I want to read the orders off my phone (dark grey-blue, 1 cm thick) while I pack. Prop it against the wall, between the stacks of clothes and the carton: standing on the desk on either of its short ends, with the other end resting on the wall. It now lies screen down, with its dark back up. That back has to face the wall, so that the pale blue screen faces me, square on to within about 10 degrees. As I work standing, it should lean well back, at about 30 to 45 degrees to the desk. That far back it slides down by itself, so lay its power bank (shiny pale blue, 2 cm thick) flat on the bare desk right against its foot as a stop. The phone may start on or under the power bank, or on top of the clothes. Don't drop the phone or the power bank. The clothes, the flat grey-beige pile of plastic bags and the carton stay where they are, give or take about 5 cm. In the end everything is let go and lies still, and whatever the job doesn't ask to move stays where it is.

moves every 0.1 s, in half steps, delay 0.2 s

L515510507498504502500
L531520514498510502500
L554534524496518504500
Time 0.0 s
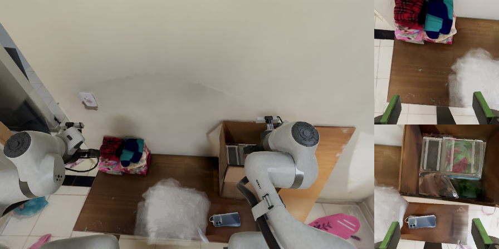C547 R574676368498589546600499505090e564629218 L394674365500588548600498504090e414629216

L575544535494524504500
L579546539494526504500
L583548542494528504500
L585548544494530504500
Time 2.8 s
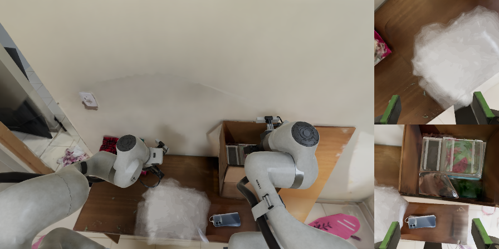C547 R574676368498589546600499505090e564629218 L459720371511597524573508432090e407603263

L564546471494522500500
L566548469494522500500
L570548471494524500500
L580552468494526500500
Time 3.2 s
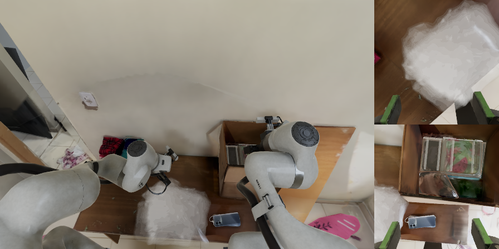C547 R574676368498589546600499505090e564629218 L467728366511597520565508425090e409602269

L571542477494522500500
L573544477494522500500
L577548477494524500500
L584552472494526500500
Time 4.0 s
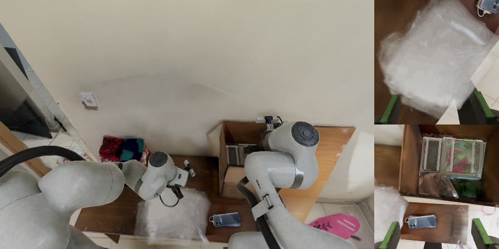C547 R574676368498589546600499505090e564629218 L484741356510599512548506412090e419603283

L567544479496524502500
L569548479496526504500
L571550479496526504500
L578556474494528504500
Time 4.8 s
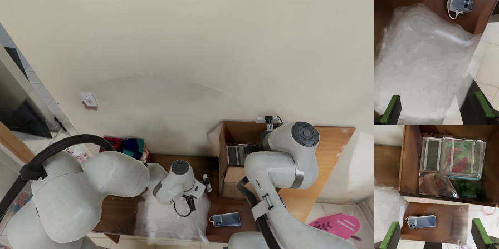C547 R574676368498589546600499505090e564629218 L501755347508600504527501404090e432608297

L571546483498514502500
L575548487498510502500
L580550490500508504500
L586554494500508504500
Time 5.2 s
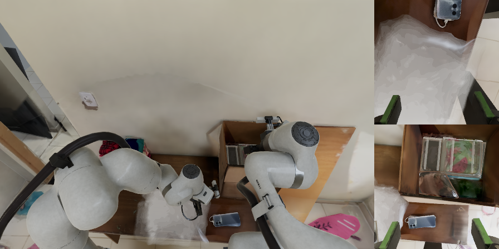C547 R574676368498589546600499505090e564629218 L511762344507600501518499402090e439612304

L570546499500504504500
L570550501500504504500
L573552505500504506500
L581554504503504508500
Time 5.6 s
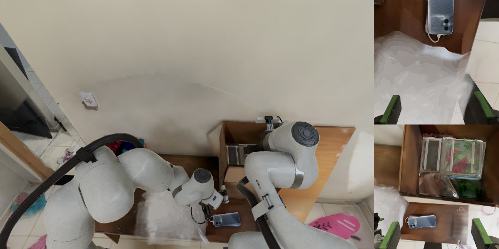C547 R574676368498589546600499505090e564629218 L521768342506600500514499401090e447618309

L566544503502502506500
L570548503502502506500
L573550505503502508500
L579554506503502508500
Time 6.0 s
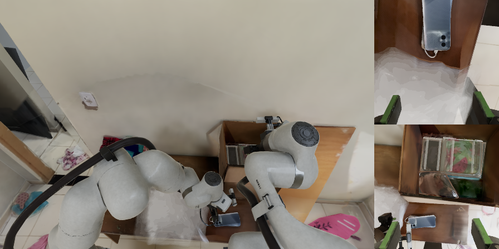C547 R574676368498589546600499505090e564629218 L531775341505600499512498401090e455625312

L567546507503502508500
L565546505504502506500
L559542506504502506500
L555538508504502506500
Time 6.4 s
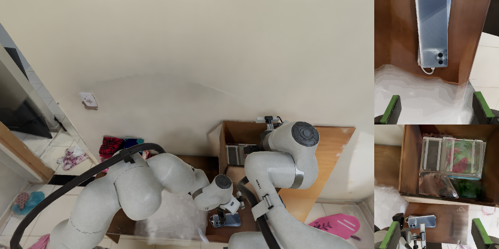C547 R574676368498589546600499505090e564629218 L541781340503600498511498401090e462633314

L549532509504502506500
L543528509504502506500
L529520510504500506500
L525516508504500506500
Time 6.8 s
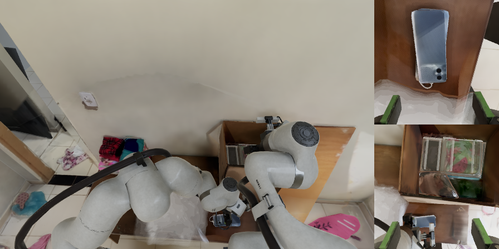C547 R574676368498589546600499505090e564629218 L548786340503600498510498400090e467639315

L521512509504500506500
L521512509504500506500
L521512507504500506500
L521512507506500504500
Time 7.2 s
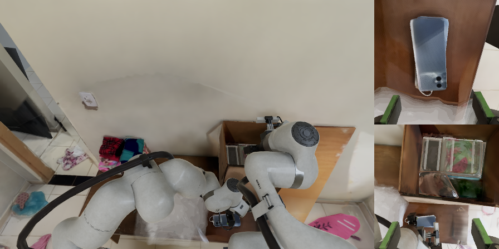C547 R574676368498589546600499505090e564629218 L550788340502600498509497400090e469642315

L523514506506500504500
L517510507506500504500
L513508507504500504500
L507504508504500504500
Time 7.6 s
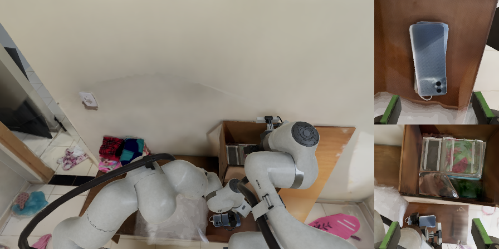C547 R574676368498589546600499505090e564629218 L553790339502600498509498400090e471644315

L505502508504500506500
L503500508504500506500
L503500508504500504500
L504500506
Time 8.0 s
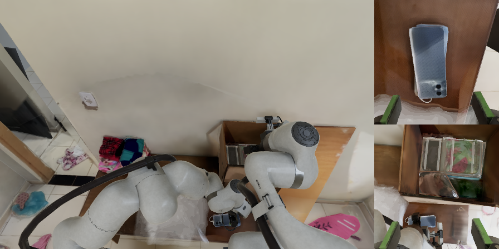C547 R574676368498589546600499505090e564629218 L553790340501600498509498400090e471645315

L502502504
hold
hold
hold
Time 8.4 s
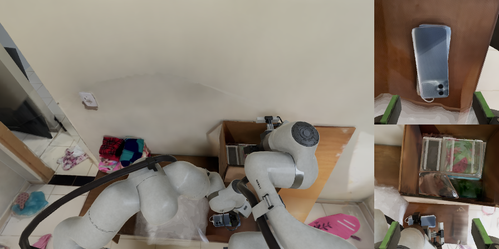C547 R574676368498589546600499505090e564629218 L554790340500600500509500400090e472646315

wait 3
L500528502
L498558506500498500500
L500568506
L505582508500496498500
L513580507
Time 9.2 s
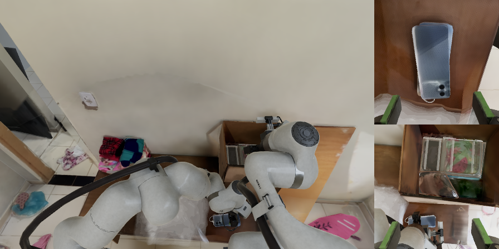C547 R574676368498589546600499505090e564629218 L552795341498600499509500400090e473649316

L515572507
L515560507
L515544507
L514534505
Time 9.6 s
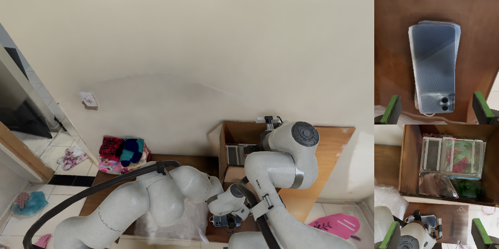C547 R574676368498589546600499505090e564629218 L552806341497600499511499401090e476657317

L512528503
L512524503
L510522503
L510522503
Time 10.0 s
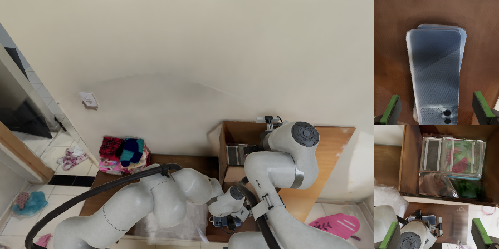C547 R574676368498589546600499505090e564629218 L552811342498600499511499401090e478661318

L510522501
L510522501
L510516501
L510510501
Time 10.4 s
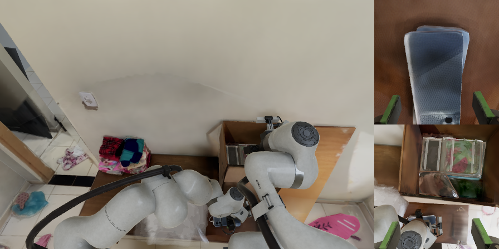C547 R574676368498589546600499505090e564629218 L552814342498600499511499401090e478664318

L508504503
L508502503
L506500502
hold
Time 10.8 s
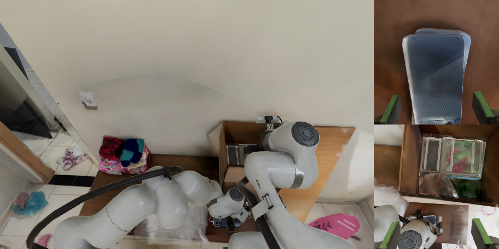C547 R574676368498589546600499505090e564629218 L553815342499600499511499401090e479665318

hold
hold
hold
hold
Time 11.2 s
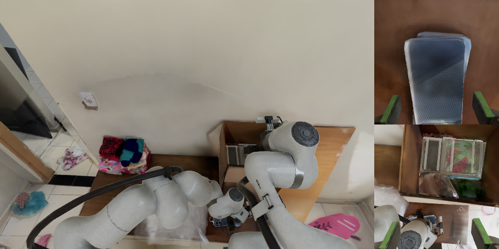C547 R574676368498589546600499505090e564629218 L554815342500600500511500401090e479665318

L498500500500498500460
L498500498500498500460
L498500498500500500460
L498500498500500500460
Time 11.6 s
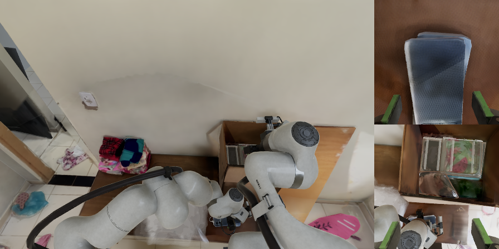C547 R574676368498589546600499505090e564629218 L554815342500600500511500401072e479665318

L496500498500500500460
L496500498500500500460
L496500498500500500460
hold
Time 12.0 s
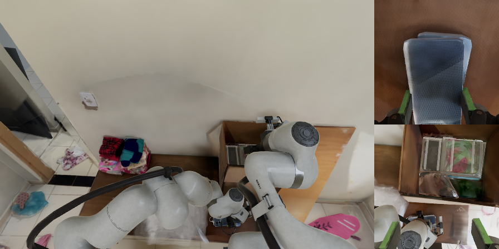C547 R574676368498589546600499505090e564629218 L554815342500600500511500401063e479665318

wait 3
L496486498
L496472498
L492442495498500500490
L485414493494500500490
L471392484488500501490
L456380475480500499490
L446386470476500500490
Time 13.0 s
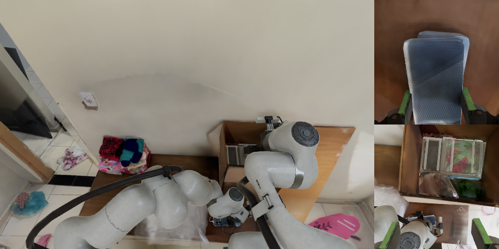C547 R574676368498589546600499505090e564629218 L554810342501600500511500401063e477661318

L433392463470502500490
L427398457464504499490
L422400451462504499490
L439416458468504498490
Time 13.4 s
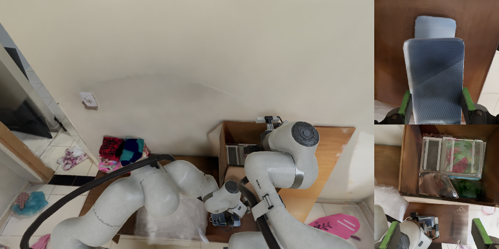C547 R574676368498589546600499505090e564629218 L547798339502600491513490401063e469650322

L441414462468504496490
L441410460466502494490
L439402456463502491490
R494500502498500502500 L433394461461500489490
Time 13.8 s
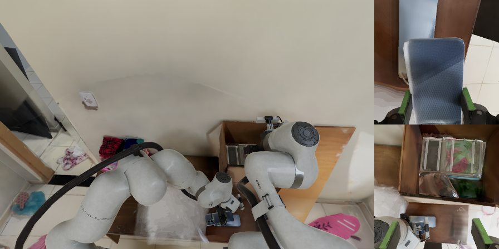C547 R574676368498589546600499505090e564629218 L539790335503597477513477404063e459642327

R486502503496498504500 L429390465459498487490
R482502505496498506500 L432392469461496487490
R467504510493496511500 L434390473459494485490
R453504513489494515500 L436388474459492481490
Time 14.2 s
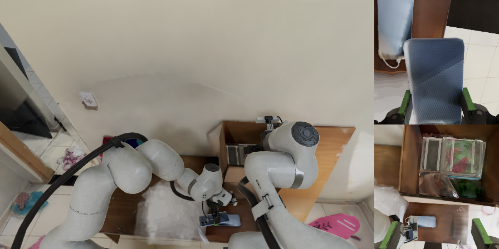C547 R573676368498589546600499505090e565628219 L529779332508591460515459410063e446635332

R451502515489496517500 L450400477465494482490
R441500520485494519500 L451398485464492476490
R433500523482494523500 L453394491460488473490
R447498518483496519500 L467410492468492476490
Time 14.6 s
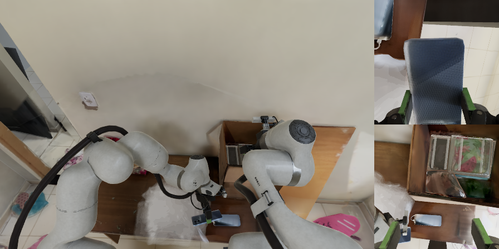C547 R568678369492590543600505508090e567626221 L520769330516582445518443420063e433631334

R443498520481496521500 L466406500468488474490
R437498522480496523500 L468402502466484470490
R427498523478494528500 L468392506461482465490
R422500526478494528500 L463388515461478463490
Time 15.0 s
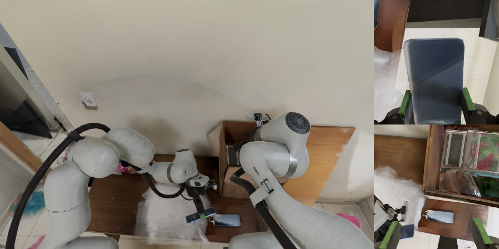C547 R560679372483592537598514511090e571621228 L513761331528570434519429432063e421629336

R420500528476492528500 L466390526461476459490
R420500528476492528500 L472392532463474457490
R420500528476492528500 L480394535465474454490
R420500528476492528500 L489396539465472452490
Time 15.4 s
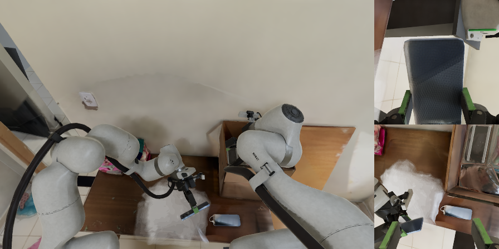C547 R549680374471591528595527513090e574615236 L505751335544552427517415449063e409628337

R421504522478492528500 L495398542464470450490
R423506517478490526500 L497398548464468448490
R424512507478490526500 L500400554466466446490
R426514501480488525500 L500398562466464444490
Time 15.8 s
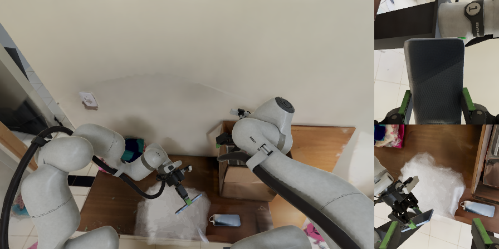C547 R537681377458589518591540512090e577610246 L499742340561533428511406466063e398630337

R427518495480486527500 L499398568468464444490
R427520493480486527500 L497398574470462444490
R427522491480486527500 L494398583472460442490
R427522491482488527500 L490398589474458442490
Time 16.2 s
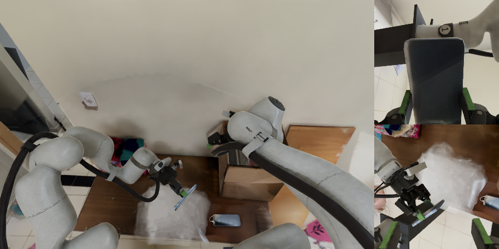C547 R527685376447585507585552512090e578607255 L496735346575511435500401484063e387636338

R427522491482488527500 L487400595478458441490
R427522491482488527500 L483400597480456441490
R427524491482488527500 L479398602482454441490
R427524491482488527500 L477398602482452441490
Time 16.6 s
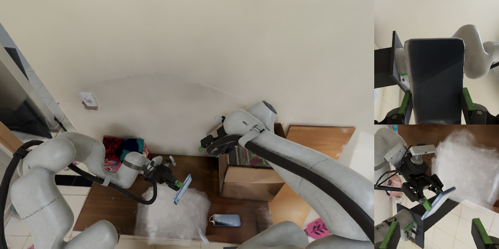C547 R516690374437578497577563510090e578605262 L493727354586488450484401497063e377643339

R429522493482488527500 L473400602486452443490
R435520495484488525500 L471404596488454447490
R448514500487490521500 L472412584493460452490
R456510503489492517500 L473418576497464458490
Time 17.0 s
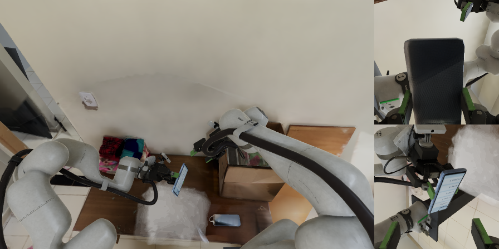C547 R506695371429569487569572507090e577604270 L490720364589468468467406503063e369650338

R462504503491494515500 L475422570499466462490
R466500502493494515500 L477424566502468466490
R470500502493494515500 L478428560504470468490
R474498504495494512500 L478430556504472470490
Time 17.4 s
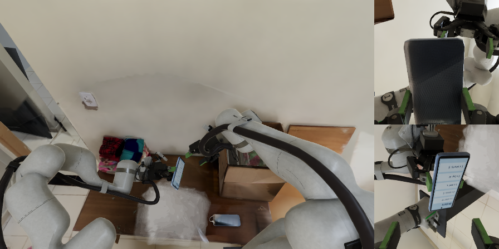C547 R501697370425564482564576505090e574603276 L488716369588457480457410504063e365654338

R476498504495496512500 L478430554504474472490
R476498506495496512500 L478430552504474472490
R476498504495496512500 L478430552506474472490
R478498506497496510500 L477432550506474474490
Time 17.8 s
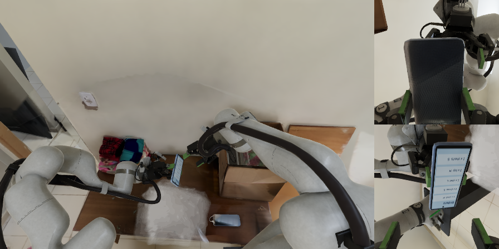C547 R498698369423561480562579504090e573603279 L487715372587452485452412504063e363657338

R484498505499496508500 L479436546506478475490
R486494507499496508500 L481438541506480477490
R490492507499498508500 L483440539509480479490
R490490507500498506500 L483440539509482479490
